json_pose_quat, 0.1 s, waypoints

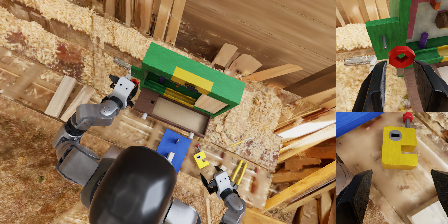R 169 -262 45, 45 57 -69, 80 -59 3, 64. L 296 165 179, 88 -3 -47, -7 -100 -5, 28. Camera 71 32 857, 28 -3 -96, 46 -87 16
{"right": {"position": [0.169, -0.262, 0.045], "rotation": [0.164, -0.816, -0.420, -0.361], "gripper": 0.064}, "left": {"position": [0.296, 0.165, 0.179], "rotation": [0.006, -0.856, 0.042, -0.515], "gripper": 0.028}}

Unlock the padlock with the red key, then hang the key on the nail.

{"right": {"position": [0.163, -0.264, 0.043], "rotation": [0.167, -0.821, -0.421, -0.348], "gripper": 0.065}, "left": {"position": [0.295, 0.175, 0.180], "rotation": [0.009, -0.865, -0.006, -0.502], "gripper": 0.000}}
